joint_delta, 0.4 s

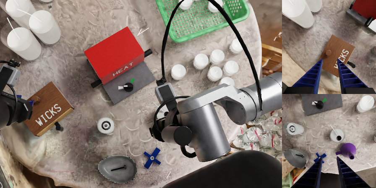R joints -47 -42 59 -136 -44 98 2, 241 -73 144, 22 12 -97, -4 -99 -13, 36. L joints -70 74 -81 -89 -83 -40 -73, 466 253 150, 31 -32 -90, -71 -70 1, 37. Camera 184 30 1044, 18 -8 -98, -41 -91 0

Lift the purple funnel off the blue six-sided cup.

R490437537460462541616501 L499503499498496503494501
